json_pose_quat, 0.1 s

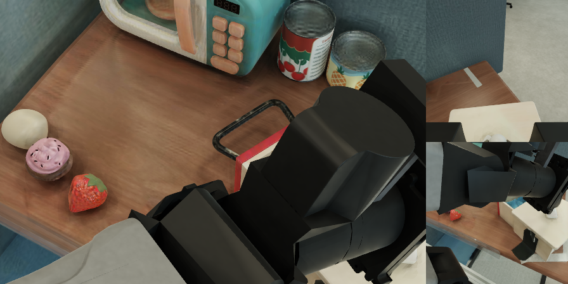R 266 -140 140, 75 -47 -46, -52 -85 0, 18. Camera -14 -110 609, 49 26 -83, 48 -88 0
{"arm": {"position": [0.266, -0.140, 0.140], "rotation": [0.142, 0.823, -0.232, 0.498], "gripper": 0.018}}

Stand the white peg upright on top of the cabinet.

{"arm": {"position": [0.265, -0.140, 0.136], "rotation": [0.141, 0.827, -0.228, 0.495], "gripper": 0.011}}
